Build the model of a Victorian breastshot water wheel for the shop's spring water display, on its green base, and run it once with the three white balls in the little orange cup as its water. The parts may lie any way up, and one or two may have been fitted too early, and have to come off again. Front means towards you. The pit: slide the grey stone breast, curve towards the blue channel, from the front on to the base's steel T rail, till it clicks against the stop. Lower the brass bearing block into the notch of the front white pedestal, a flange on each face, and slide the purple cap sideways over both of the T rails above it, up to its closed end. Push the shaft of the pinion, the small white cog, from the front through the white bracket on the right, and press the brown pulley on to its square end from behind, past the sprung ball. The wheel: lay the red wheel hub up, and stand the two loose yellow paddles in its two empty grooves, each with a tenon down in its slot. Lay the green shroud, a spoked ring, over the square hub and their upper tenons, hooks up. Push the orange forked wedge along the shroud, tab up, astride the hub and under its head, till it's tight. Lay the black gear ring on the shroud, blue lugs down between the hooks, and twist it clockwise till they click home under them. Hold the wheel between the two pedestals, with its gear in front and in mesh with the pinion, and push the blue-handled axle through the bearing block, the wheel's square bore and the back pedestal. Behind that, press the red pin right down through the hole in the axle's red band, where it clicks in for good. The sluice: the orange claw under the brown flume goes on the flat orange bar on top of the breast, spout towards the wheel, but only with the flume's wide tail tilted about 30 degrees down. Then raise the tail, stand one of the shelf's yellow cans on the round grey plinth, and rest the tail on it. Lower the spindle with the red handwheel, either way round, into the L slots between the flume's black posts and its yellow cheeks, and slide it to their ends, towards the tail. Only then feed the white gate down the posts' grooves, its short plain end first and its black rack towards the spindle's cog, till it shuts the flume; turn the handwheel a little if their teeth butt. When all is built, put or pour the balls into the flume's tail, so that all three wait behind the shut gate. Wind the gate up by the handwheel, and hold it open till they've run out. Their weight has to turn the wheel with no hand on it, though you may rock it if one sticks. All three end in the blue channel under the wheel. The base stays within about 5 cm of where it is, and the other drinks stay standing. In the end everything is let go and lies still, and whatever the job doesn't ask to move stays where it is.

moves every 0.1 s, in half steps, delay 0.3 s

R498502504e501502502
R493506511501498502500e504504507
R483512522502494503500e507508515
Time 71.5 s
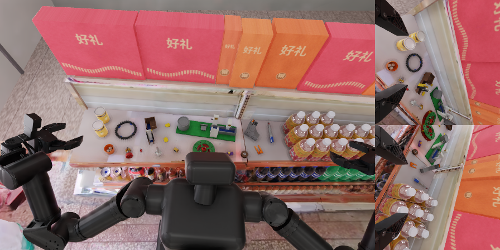C559 R656705349465557574590499543103e634706244 L384707368545558568583501445104e390718272

R473518536502490503500e511512521
R463522547502486506500e514514529
R451524557503484508500e516516537
R445524563504484507500e517518541
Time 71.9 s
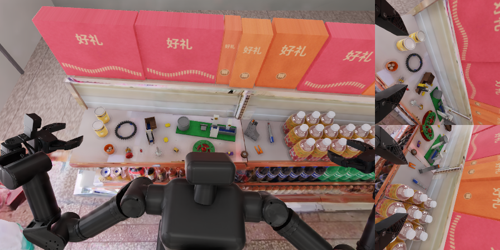C559 R654707352463556574589500545103e634707246 L384707368545558568583501445104e390718272

R434524568503480505500e517516546
R423524572503478505500e519514552
R415524575503478505500e519512557
R408522572503476505500e518508559
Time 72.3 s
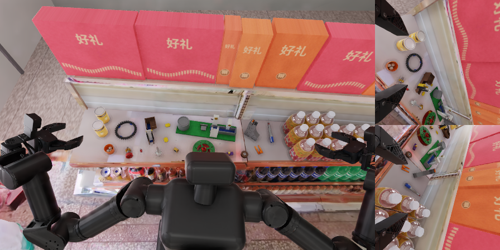C559 R644712364453553571584502554103e638710253 L384707368545558568583501445104e390718272

R402520569502476503500e518502562
R400520566500476500500e518496562
R397518558499476498500e515490561
R399518550501478497500e513484558
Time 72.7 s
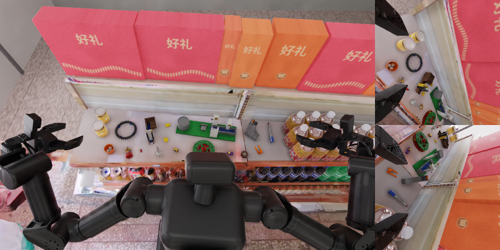C559 R627717379441550564575504566103e641712264 L384707368545558568583501445104e390718272

R405520544500480496500e511480552
R411524535497482495500e510474550
R421526529497484492500e508470547
R433528521496488490500e507466541
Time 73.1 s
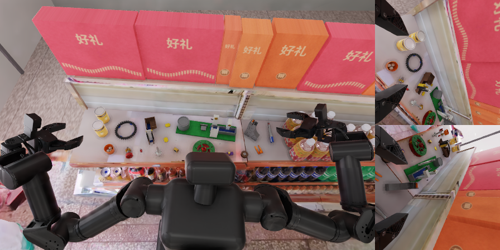C559 R607721391432550554564503577103e644709276 L384707368545558568583501445104e390718272

R444530516494490490500e505462535
R458532512495494489500e504460528
R472532508495498489500e502460518
R482534502494498490500e501460513
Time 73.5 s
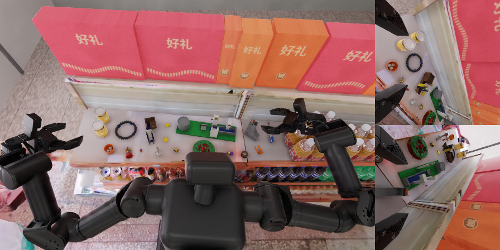C559 R592727396430556546556502583103e646703285 L384707368545558568583501445104e390718272

R496534500495500489500e501462509
R506530501496504490500e501462502
R511530498495506492500e499464498
R517532494495506492500e500468496
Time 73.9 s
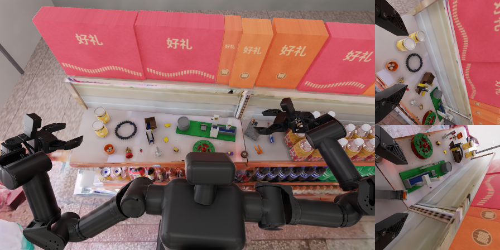C559 R587734398434562542555501583103e647696289 L384707368545558568583501445104e390718272

R519530493495508492500e498464494
R523534492493510493500e498456489
R527536490494510494500e498450489
R526532488494508494500e497444488
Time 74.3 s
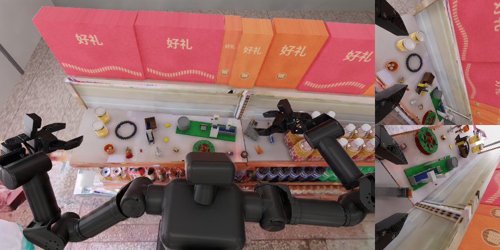C559 R590738398440567544558499581103e647692289 L384707368545558568583501445104e390718272

R524530490494506494500e496442490
R518526491495506496500e497440492
R514522491496504498500e497442495
R506518491e496446498
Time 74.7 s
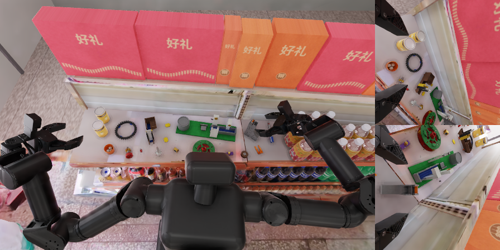C559 R593741398444569545562499579103e647692287 L384707368545558568583501445104e390718272

R503514493e497448499
R500514493e497454502
R500514496e496460505
R498514497e497470507
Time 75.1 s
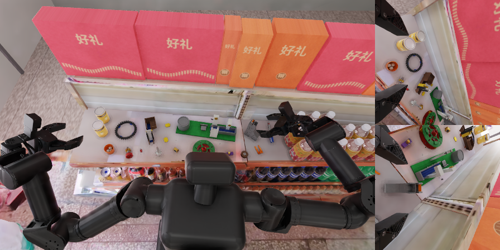C559 R595742398445570546563498577103e647690286 L384707368545558568583501445104e390718272

R497514495
R500510496
hold
hold
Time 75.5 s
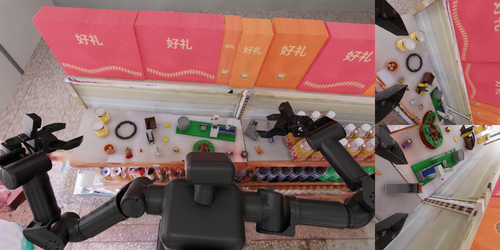C559 R595743397445570546563499577103e646685286 L384707368545558568583501445104e390718272

hold
R500500500500500500460
R500500500500500500460
R500500500500500500460
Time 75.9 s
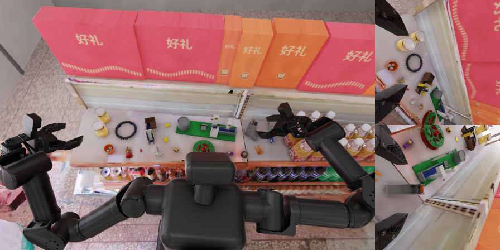C559 R595744397445571545563499577103e646684286 L384707368545558568583501445104e390718272

R500500500500500500462
R500500500500500500478
R500500500500500500488
R500500500500500500495
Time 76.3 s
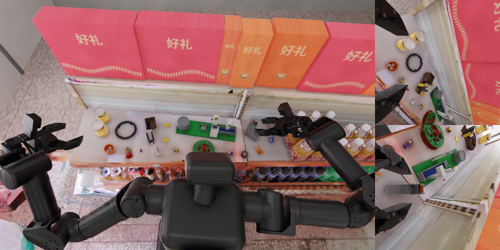C559 R595744397445571545563499577062e646684286 L384707368545558568583501445104e390718272

hold
hold
hold
R496506505
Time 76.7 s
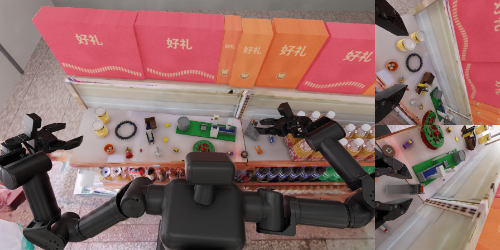C559 R595744397445571545563499577045e646685287 L384707368545558568583501445104e390718272

R490512511
R488516510
R486514509498498501500
R489512509e500538514
R488506510
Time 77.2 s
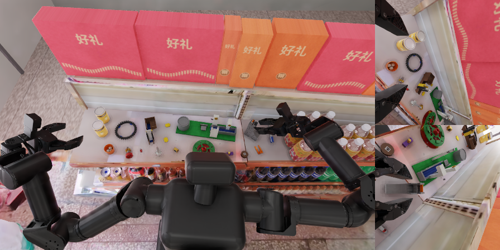C559 R594745398446571545563499577045e646688288 L384707368545558568583501445104e390718272

R493502507
R494506506
R493510504
R493510504
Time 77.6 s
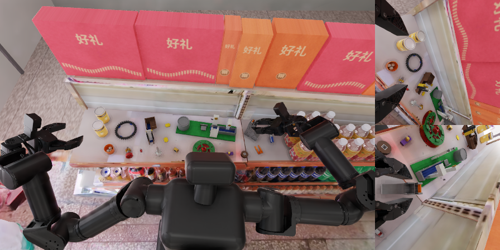C559 R592747400445571544563500578045e646695291 L384707368545558568583501445104e390718272

R495508503
R492508503
R495510503
R495510503
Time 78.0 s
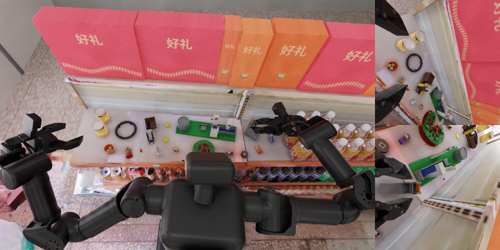C559 R591749401445571544563500578045e646697292 L384707368545558568583501445104e390718272

R495508503
R492508503
R493508504
R494508502
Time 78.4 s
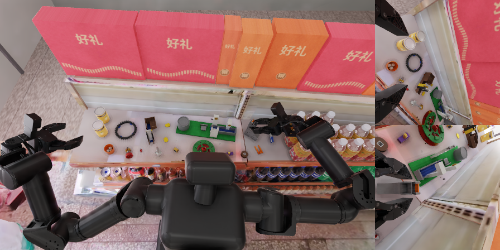C559 R590750402445571544563500578045e646699293 L384707368545558568583501445104e390718272

R494508502
R495510503
R495510503
R497506502500500500472
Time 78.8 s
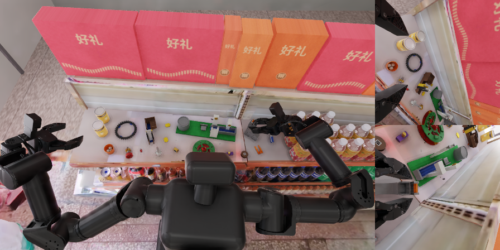C559 R589751402445571544563500578045e646701294 L384707368545558568583501445104e390718272

R497502499500500500472
R499502498500500500479
R499502498500498500489
R499502498500498500489
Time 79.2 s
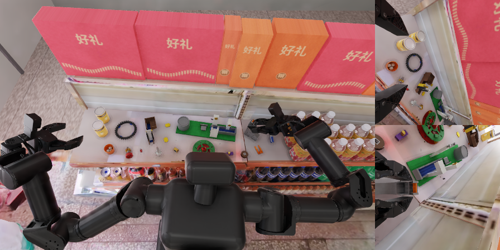C559 R588752403445571545563500578033e646702294 L384707368545558568583501445104e390718272

R497502499500500500489
hold
hold
hold
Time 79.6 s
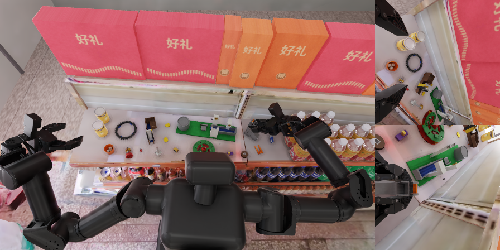C559 R589752403445571545563499578028e646702294 L384707368545558568583501445104e390718272

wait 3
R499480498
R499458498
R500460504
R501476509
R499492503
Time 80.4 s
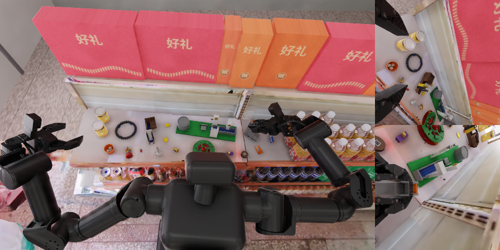C559 R588751402445572543563501578028e646702295 L384707368545558568583501445104e390718272

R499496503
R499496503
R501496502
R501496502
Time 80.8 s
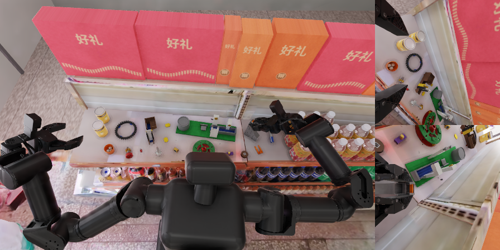C559 R588747402445571544563500578028e646701295 L384707368545558568583501445104e390718272

R501496502
R501496502
R501496502
R501496502
R501496502
R501496502
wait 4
Re499502503
R498498501501498497490e499500503
R498496501e499494503
R494494499502498496490e501490502
R497490499505496492490e501486497
R498488497505496490490e501484497
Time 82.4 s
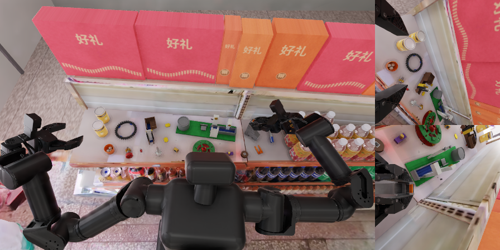C559 R588746403446571544562499578028e646701295 L384707368545558568583501445104e390718272

R501484497507496489490e502480496
R503484498507496489490e503478493
R505484497507496489490e502478492
R507480496509498487490e501478487
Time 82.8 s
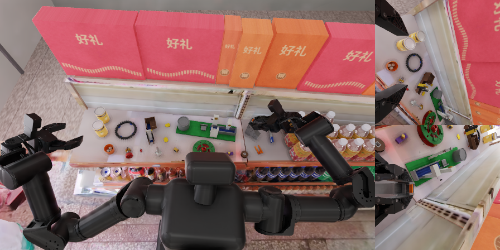C559 R588744402448573545560493580028e646698295 L384707368545558568583501445104e390718272

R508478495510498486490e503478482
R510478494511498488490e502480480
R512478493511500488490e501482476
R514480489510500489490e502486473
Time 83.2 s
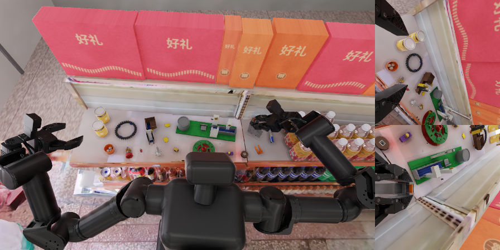C559 R588741401453574548557484580028e646693293 L384707368545558568583501445104e390718272

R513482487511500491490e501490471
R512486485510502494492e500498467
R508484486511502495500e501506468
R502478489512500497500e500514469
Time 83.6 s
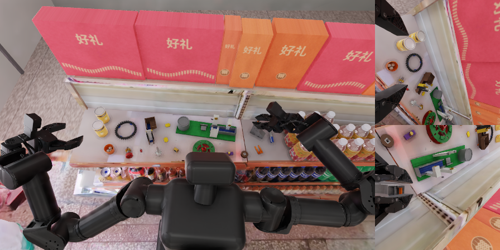C559 R590736400458573554555473579022e647690288 L384707368545558568583501445104e390718272

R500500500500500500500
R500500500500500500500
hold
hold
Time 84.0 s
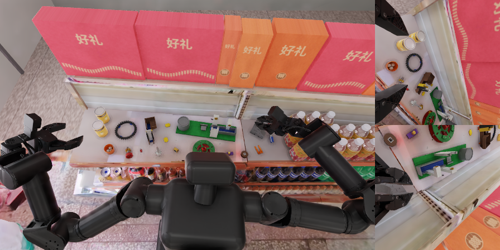C559 R592733397461571559555467577017e647690282 L384707368545558568583501445104e390718272

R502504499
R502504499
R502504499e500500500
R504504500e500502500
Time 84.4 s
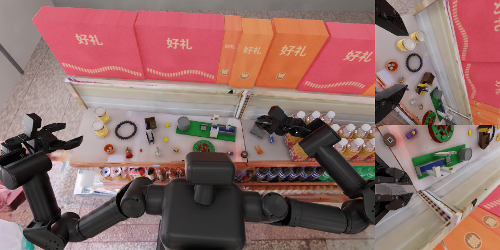C559 R591732397460570559554466577017e647691282 L384707368545558568583501445104e390718272

R510506501497502499500e500502500
R514504500e499504498
R519504500497504499500e501506497
R522504498e500508496
R526504500497504502500e500510496
R526504500495504503500e499510498
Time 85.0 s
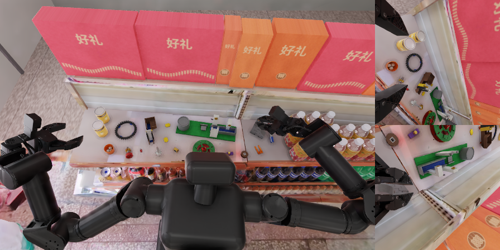C559 R593733397461572558555467577017e647691281 L384707368545558568583501445104e390718272

R529504501496506500500e500512500
R529506501496506500500e500514500
R526506500495504503500e500516500
R526506500493504504500e499518503
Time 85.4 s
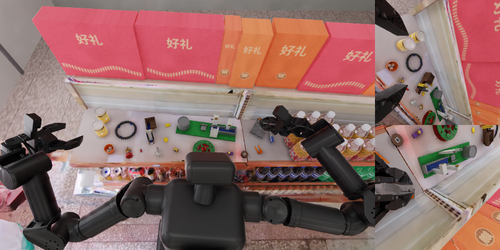C559 R598735396462573557557470576017e647693281 L384707368545558568583501445104e390718272

R523506499493504504500e499518503
R520506502496504505500e499518506
R517508501494504506500e500520507
R514510500492502505500e499520513
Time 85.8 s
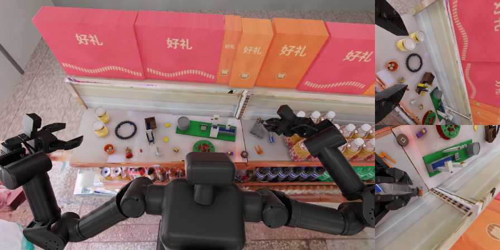C559 R604737396463575554560475576017e647696281 L384707368545558568583501445104e390718272

R510506505493500504500e498518515
R506506506493500504500e499518517
R503506505493500504500e497518518
R499504506493500504500e498516520
